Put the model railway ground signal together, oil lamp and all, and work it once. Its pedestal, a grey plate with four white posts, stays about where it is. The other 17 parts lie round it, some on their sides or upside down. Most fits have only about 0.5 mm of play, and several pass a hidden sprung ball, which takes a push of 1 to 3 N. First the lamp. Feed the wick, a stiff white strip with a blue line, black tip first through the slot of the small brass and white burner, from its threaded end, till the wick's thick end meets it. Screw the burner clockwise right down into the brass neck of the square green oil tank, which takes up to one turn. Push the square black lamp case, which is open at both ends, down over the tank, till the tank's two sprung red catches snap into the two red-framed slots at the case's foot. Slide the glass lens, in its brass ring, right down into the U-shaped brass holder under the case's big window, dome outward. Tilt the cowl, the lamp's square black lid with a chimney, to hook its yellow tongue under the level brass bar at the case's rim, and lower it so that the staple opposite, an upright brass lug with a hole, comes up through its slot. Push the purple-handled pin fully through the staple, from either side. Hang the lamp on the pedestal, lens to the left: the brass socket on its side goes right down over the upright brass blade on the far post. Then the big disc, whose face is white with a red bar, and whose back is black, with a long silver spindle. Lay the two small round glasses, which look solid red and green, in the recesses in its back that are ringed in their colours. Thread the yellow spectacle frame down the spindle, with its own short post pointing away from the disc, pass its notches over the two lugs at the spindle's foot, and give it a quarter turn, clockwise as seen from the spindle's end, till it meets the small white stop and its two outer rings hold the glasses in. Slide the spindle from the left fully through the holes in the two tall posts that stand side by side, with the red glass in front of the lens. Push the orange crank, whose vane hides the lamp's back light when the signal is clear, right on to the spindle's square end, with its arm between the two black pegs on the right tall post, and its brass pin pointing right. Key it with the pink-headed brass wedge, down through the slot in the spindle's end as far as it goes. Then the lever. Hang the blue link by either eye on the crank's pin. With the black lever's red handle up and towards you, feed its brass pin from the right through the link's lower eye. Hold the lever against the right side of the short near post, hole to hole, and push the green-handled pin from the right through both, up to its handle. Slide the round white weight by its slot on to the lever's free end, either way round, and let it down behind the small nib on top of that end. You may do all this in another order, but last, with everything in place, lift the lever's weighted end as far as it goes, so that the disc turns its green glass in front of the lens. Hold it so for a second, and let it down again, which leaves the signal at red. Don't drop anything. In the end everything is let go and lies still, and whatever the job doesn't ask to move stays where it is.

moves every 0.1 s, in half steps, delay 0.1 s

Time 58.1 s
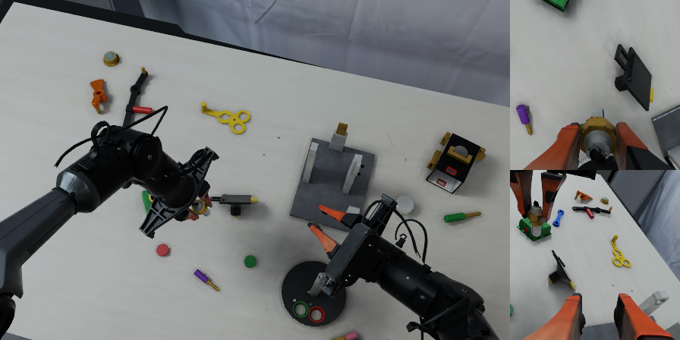C565 R528680317440536571561463570025 L468697324527596503560481578025

R561488555502536500500 L432514541492480525490
R565490554500538502500 L426516543492478525490
R559490547500534502500 L433514537491478523490
R562492545499534502500 L430526533493478522490
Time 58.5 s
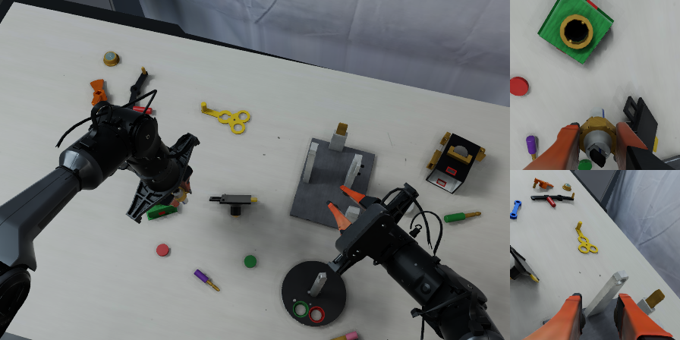C565 R536679324453536581574465558025 L458699330515599501552491585025

R564492544497536503500 L429536532493478522490
R561494541497532503500 L437536530493482520490
R569498539495536503500 L457520519495488514490
R573502536493540506500 L476504510498494507490
